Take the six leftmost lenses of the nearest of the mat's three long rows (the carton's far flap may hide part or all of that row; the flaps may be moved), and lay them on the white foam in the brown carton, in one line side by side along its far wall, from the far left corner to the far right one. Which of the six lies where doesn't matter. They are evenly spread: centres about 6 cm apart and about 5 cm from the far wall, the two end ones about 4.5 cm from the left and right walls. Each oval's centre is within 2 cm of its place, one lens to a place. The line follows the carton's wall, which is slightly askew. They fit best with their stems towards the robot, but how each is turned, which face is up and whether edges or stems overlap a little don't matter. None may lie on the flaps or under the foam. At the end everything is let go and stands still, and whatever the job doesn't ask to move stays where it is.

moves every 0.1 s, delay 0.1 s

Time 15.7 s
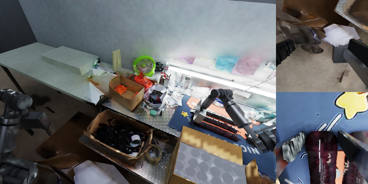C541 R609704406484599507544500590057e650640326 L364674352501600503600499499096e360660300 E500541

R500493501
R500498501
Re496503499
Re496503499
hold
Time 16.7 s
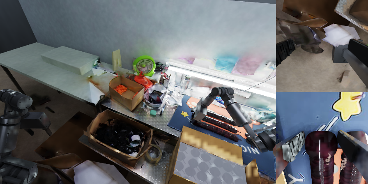C541 R609701407484598508544500590057e649639327 L364674352501600503600499499096e360660300 E500541

hold
R502499500500501500500e503500499
R508496499501503499500e509499497
R514492497503505498500e518499493
R520490493503508497500e525497490
R524489488503509496500e531495488
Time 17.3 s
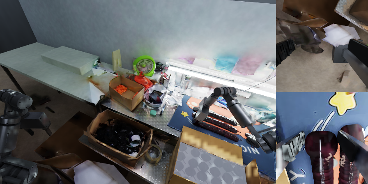C541 R613699406487599511550497587057e655638325 L364674352501600503600499499096e360660300 E500541

R526489482503510496500e536493484
R526491473503511496500e540491481
R526495463501511495500e543488477
R526499454499511495500e543486475
R525502445499510496500e543484471
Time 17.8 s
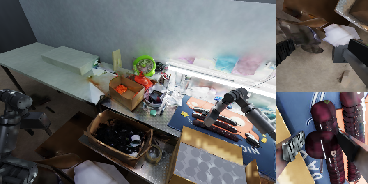C541 R626694390497599516566490575057e675634315 L364674352501600503600499499096e360660300 E500541

R525506435497510496500e543482467
R524509429494511496500e538481468
R522509423493510496500e535481467
R521508423493510497500e531481467
R519507426493510497500e527481470
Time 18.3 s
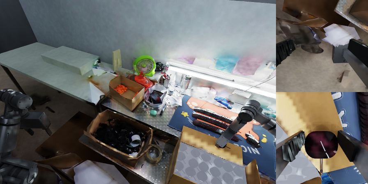C541 R638698352506600507579491561057e696624299 L364674352501600503600499499096e360660300 E500541

R517505431493508497500e522483474
R513502444494507497500e516486479
R510501458495505498500e510490485
R505500477497503499500e506494491
R502500492e502498497
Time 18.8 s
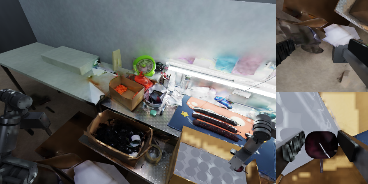C541 R645699322511599495586493551057e706616287 L364674352501600503600499499096e360659300 E500541

hold
hold
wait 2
R500506500
R500510500
R500508500
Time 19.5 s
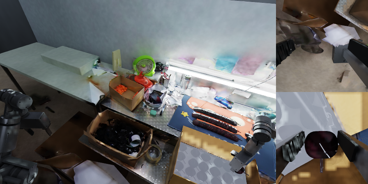C541 R646701321511599494586493550057e706616287 L364674352501600503600499499096e360659300 E500541

R500507500
R500508500e498507494
R500508500e497509492
R500507498
R500504499
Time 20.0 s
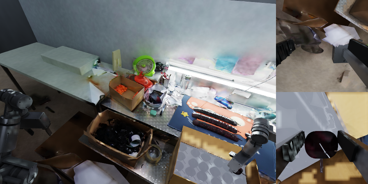C541 R646705321511599494586493550057e705619285 L364674352501600503600499499096e360659300 E500541

R500503500
R500503500501500500514
R500501500501500500510e499505495
Re498506495
R499500498
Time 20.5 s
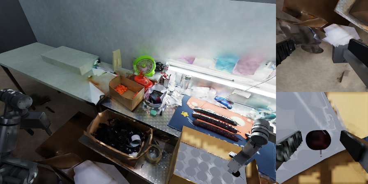C541 R646706322511599495586492550068e705620284 L364674352501600503600499499096e360659300 E500541

R499494499
R500488500
R500487501
R500487501
R500493501
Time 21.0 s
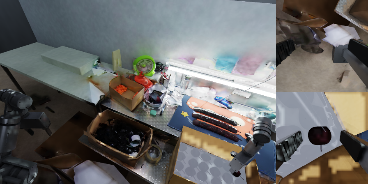C541 R646701321512599495586493550067e705620284 L364674352501600503600499499096e360659300 E500541

hold
hold
hold
R499500503e499501501
R497500514501498501500e496504504
R494500529504495502500e493509508
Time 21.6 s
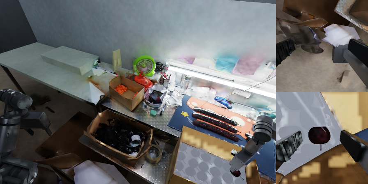C541 R645700323511599495586493550067e704620285 L364674352501600503600499499096e360659300 E500541

R492499541505495502500e488513512
R490497550506494502500e484516517
R487496559507492503500e480518520
R487494563507492503500e476520523
R486492565507492503500e473520525
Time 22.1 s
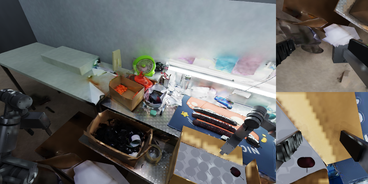C541 R640698350507599507579490560067e696628293 L364674352501600503600499499096e360659300 E500541

R486492564506491502500e469520527
R486493562505490502500e466519528
R484494558503490503500e464518527
R484495551502490503500e462516527
R482498545501490504500e461514524
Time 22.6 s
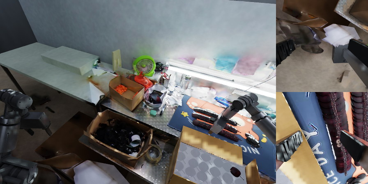C541 R633694383500599517567487573067e678637307 L364674352501600503600499499096e360659300 E500541

R481502538499490504500e461511524
R478505530498489503500e461509522
R478506523498489504500e463507519
R477508518497489504500e466505517
R476510512497489503500e469503515
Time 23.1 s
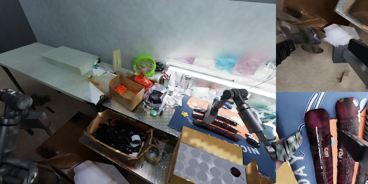C541 R623697401491599514551493586067e658643318 L364674353501600503600499499096e360659300 E500541

R478508508497491504500e473502512
R481507504497493503500e478501509
R485505503498494502500e484500507
R491503501499496502500e491500504
R497501500e497500501
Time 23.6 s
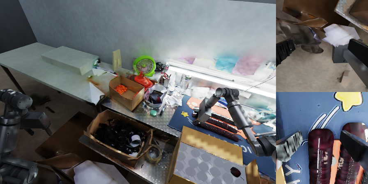C541 R614700404484599507538499592067e646643323 L364674352501600503600499499096e360659300 E500541

hold
hold
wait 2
R499505500500499499500
R499509500500498499500
R499509499499497500500
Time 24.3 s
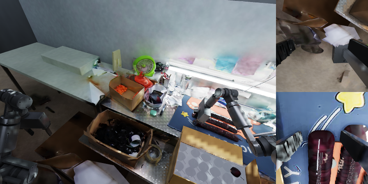C541 R613702404484599507537499593067e645644323 L364674352501600503600499499096e360659300 E500541

R500505499
R500504500
R500506500
R500506500
R500504500
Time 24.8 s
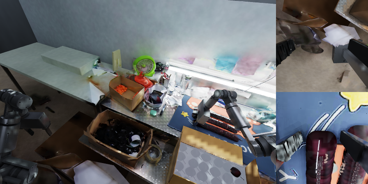C541 R613705404484599506535500594067e645644323 L364674352501600503600499499096e360659300 E500541

R499503499
R499503500
R500502500500500500495
R500501500500500500495
R500500500500500500492
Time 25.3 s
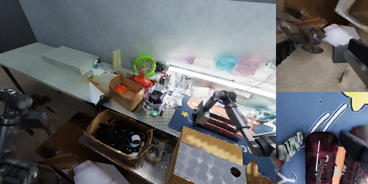C541 R613706404484599505535500594064e644644323 L364674352501600503600499499096e360659300 E500541

R500500500500500500492
R500500500500500500492
R500500500500500500492
R500500500500500500492
R500500500500500500495
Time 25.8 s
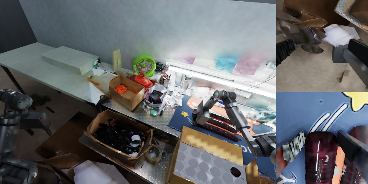C541 R613706404484599506535500594056e644644323 L364674352501600503600499499096e360659300 E500541

R500500500500500500495
R500496500500500500506
R499492500
R499489501
R499487501
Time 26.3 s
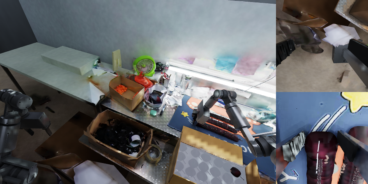C541 R613704404484599505535500594057e645644323 L364674352501600503600499499096e360659300 E500541

R500493501
hold
hold
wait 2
R502498501501501499500e503501498
R509495503504503498500e511500495
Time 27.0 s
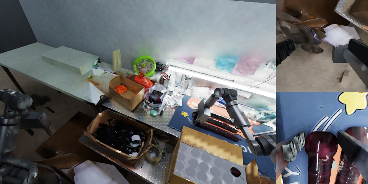C541 R613701404485599506535500594057e646643323 L364674352501600503600499499096e360659300 E500541

R518491504506504498500e522500491
R524488503508505497500e531498488
R527485499509506496500e539496483
R526485491509506496500e545493479
R523488482509505496500e550490474
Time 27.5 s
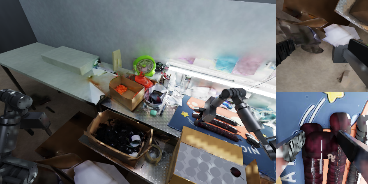C541 R623694405490597521544485589057e661641317 L364674352501600503600499499096e360659300 E500541

R518493469507504497500e551486470
R512498455504502499500e552482467
R509505442501501500500e550478465
R507511431497502501500e547475464
R506514421493502502500e542472464
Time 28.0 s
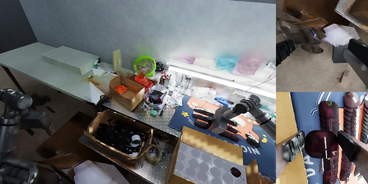C541 R629693382493595530548477584057e688632301 L364674353501600503600499499096e360659300 E500541

R504514415491502502500e537472465
R504514414490503502500e532472467
R505511420490503502500e526474471
R504507428490502502500e520477475
R503504447492502501500e513483483
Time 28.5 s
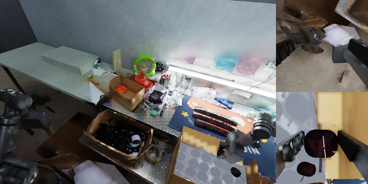C541 R631699337489598513553495585057e706618284 L364674352501600503600499499096e360659300 E500541

R502502469495502500500e507491491
R501501490e502497496
hold
hold
hold
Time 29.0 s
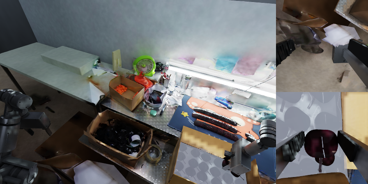C541 R631700326489599507555500584057e709614280 L364674352501600503600499499096e360659300 E500541

hold
R500505500
R500510501
R500508500
R500507499
R500509500
R500508500
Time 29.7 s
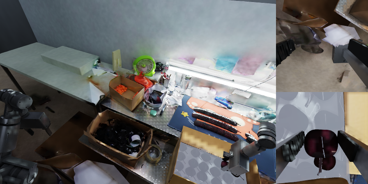C541 R631704326489599507555500584057e708615280 L364674352501600503600499499096e360659300 E500541

R500505500501500500500
R500504500e499504494
R501503499e498505494
R500503498499500501514
R500501500500500500510
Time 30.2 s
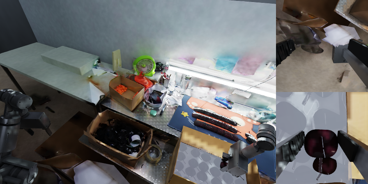C541 R631706326488599508555500584062e708617279 L364674352501600503600499499096e360659300 E500541

hold
R499499500
R500494500
R500488500
R500492500
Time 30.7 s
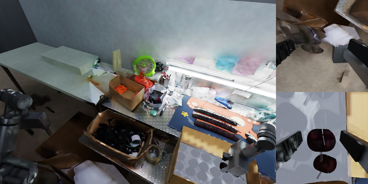C541 R631705326489599508555499584068e708617279 L364674352501600503600499499096e360659300 E500541

R500493501
R500488500
R500492500
Re499504496
Re498504496
